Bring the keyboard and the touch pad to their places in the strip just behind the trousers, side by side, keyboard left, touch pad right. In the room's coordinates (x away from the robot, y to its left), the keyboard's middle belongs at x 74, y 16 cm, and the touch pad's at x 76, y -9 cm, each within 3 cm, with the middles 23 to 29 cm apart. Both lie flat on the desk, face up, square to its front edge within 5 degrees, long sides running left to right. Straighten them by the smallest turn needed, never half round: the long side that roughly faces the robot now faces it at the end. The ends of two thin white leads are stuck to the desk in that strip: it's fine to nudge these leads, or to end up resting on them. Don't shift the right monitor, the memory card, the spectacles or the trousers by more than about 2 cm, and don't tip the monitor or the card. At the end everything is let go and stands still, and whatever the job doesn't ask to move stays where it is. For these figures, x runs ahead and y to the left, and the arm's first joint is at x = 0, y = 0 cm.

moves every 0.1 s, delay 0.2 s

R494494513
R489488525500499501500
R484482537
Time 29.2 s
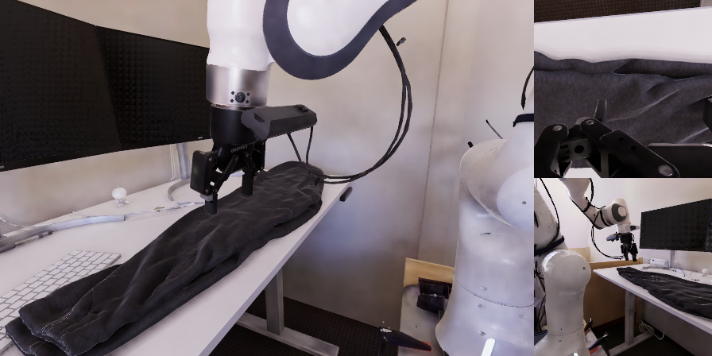C515 R481541357485598515443504418087e608451335

R479478544500497501495
R477478547500496501495
R477478546501496500500
R477479546501496500500
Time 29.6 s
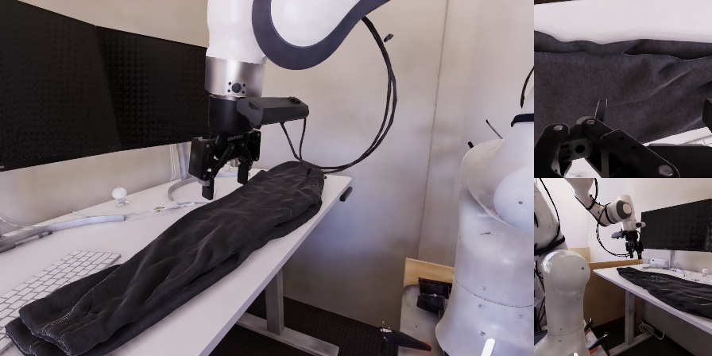C515 R478537365483598514443502418084e606451337

R478478545501496499500
R479478545501496499500
R479478545501497499495
R480478545500497498495
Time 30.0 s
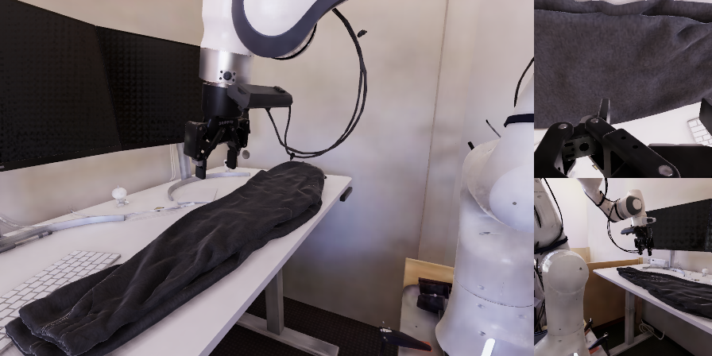C515 R472531378481597514445501416082e600449341

R480478545500497498500
R480477545500496498500
R480477546501496498500
R480478546501496498500
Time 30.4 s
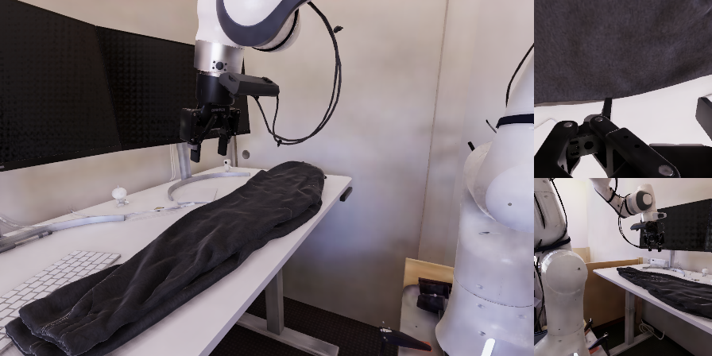C515 R466525390479597513447500415077e594449345

R480478546501496498495
R480478546501497498495
R482479543501497498500
R486483533500497498500
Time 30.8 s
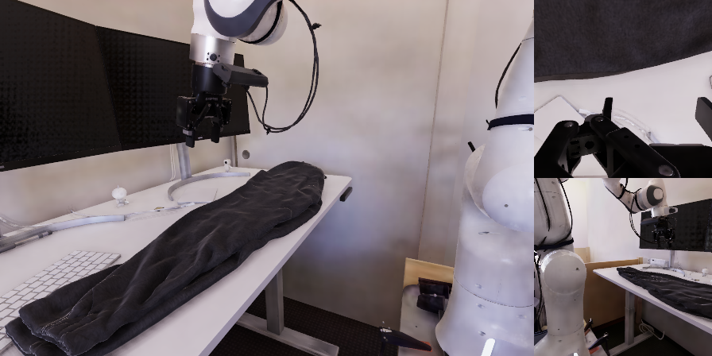C515 R460519403477597513449499414074e588449350

R488485529500497498500
R490487525500497498500
R491488523500497498500
R492489520
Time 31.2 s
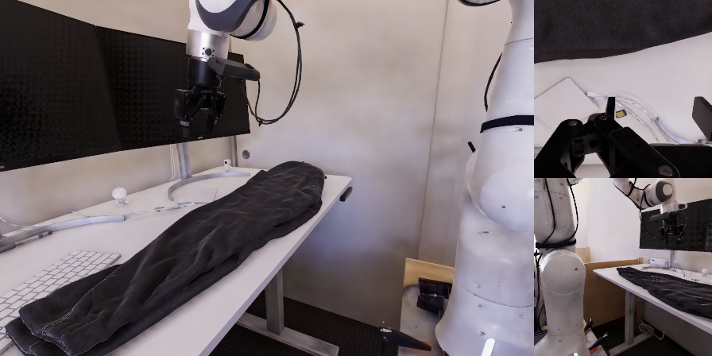C515 R456515412477596513450499413072e582450355

R494490518
R495491515
R496492514
R497492513
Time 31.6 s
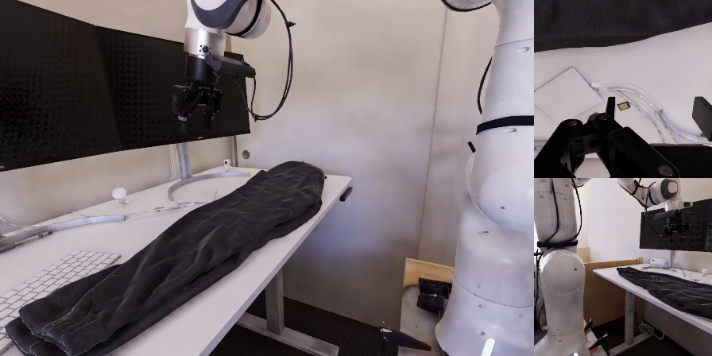C515 R453512417477596512451499413072e578451358

R498493512
R498493512
R499494510
R500495508
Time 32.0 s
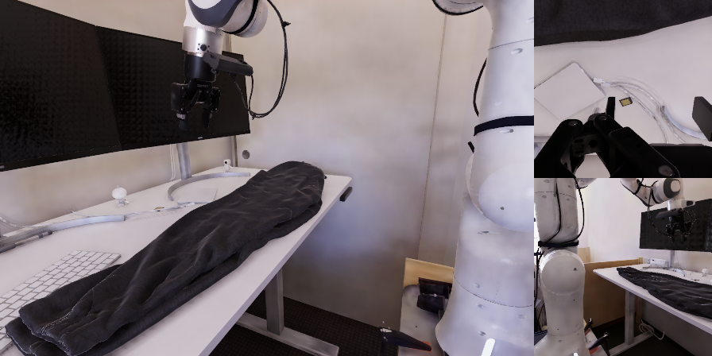C515 R452511420477597512451499413072e576451359

R501496506
R502497505
R503497504
R503497504
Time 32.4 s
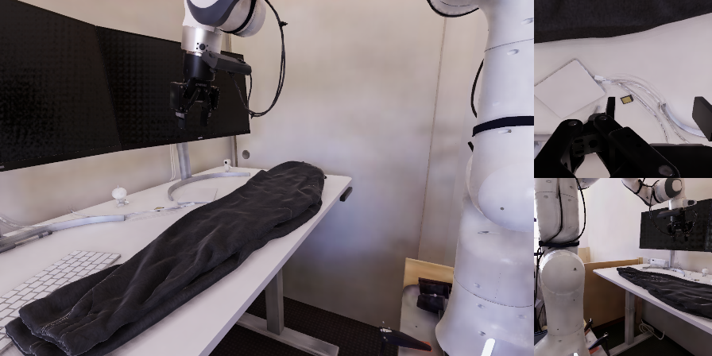C515 R451510421477597512451499413072e575452360

R502498503
R501499502
hold
hold
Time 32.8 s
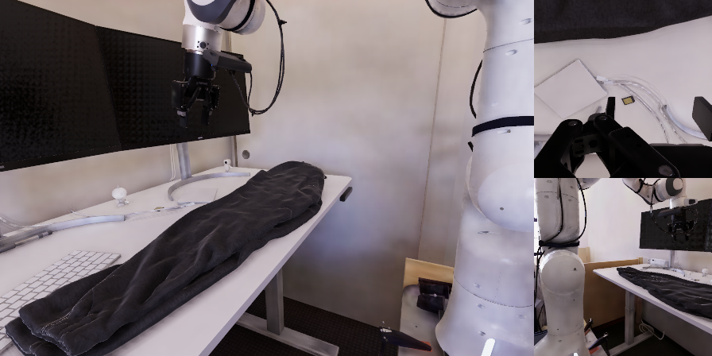C515 R452510422478597512452500412072e575452361

hold
hold
hold
R494509510501500502490
R488517521502500504490
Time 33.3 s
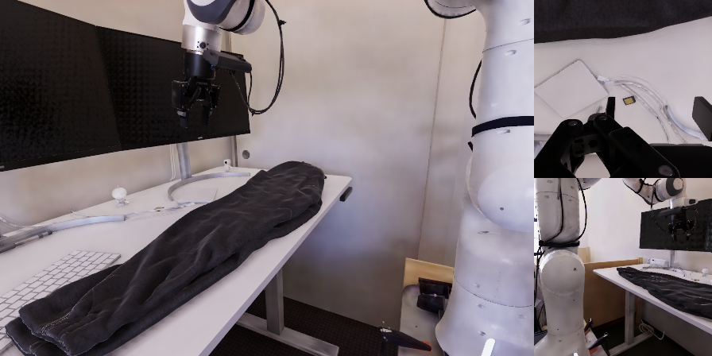C515 R452510422478597512452500412072e574452361

R482524531503501505491
R479529537504501506493
R477531539504501507493
R477529537504501507493
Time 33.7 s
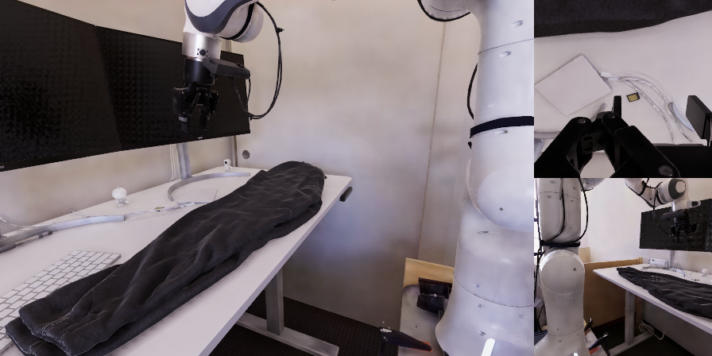C515 R450513427477596513452500412062e572453363

R477527537504501507492
R477526537504501507492
R477524536504501507494
R476524538504501507493
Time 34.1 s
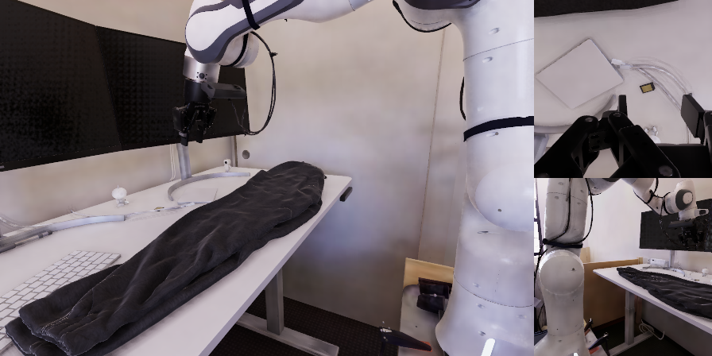C515 R444523438472595516451501413050e567456368

R475524539504501507493
R475524538504501507494
R475524539504502507492
R474524539504502507492
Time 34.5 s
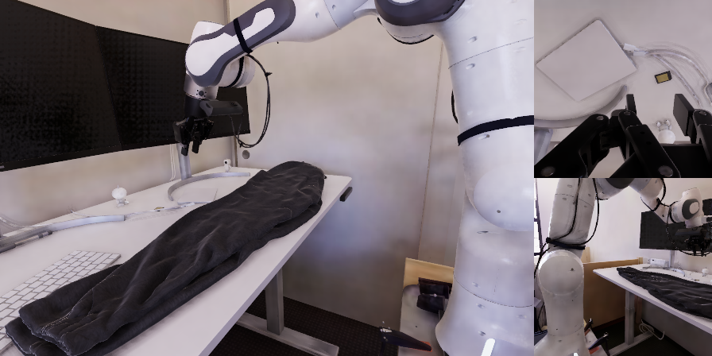C515 R438531448468593519450501413040e561460373

R474523539504502507494
R474524540504501508493
R474524541505501508493
R474524540504501508493
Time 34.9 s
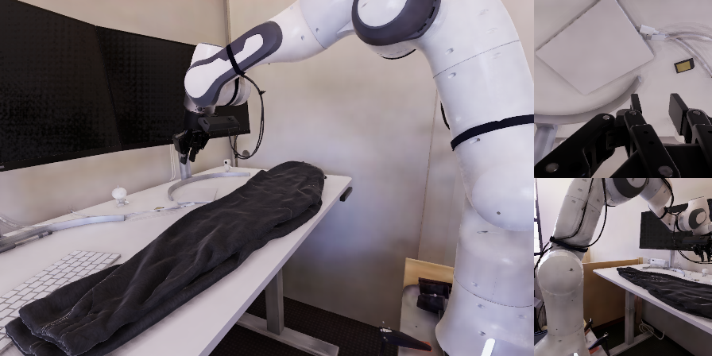C515 R433539458464590522448501414032e555465379

R474524540504501507493
R473523540504502508493
R473522540504502508495
R473523540504502508493
